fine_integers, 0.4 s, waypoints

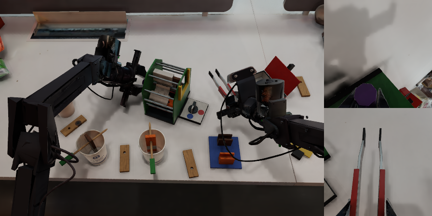R 501 -155 61, 76 35 -55, 41 -91 0, 31. L 568 97 41, 36 -59 -72, 74 -29 61, 18. Camera 8 8 711, 57 5 -82, 4 -100 -4
50080,-15516,6070,-25409,-5469,-13710,3081,56775,9659,4060,20553,11828,248,1841

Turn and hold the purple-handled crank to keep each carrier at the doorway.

47350,-15388,8791,-23171,-9389,-12382,2824,56972,9581,4185,20561,11838,235,923
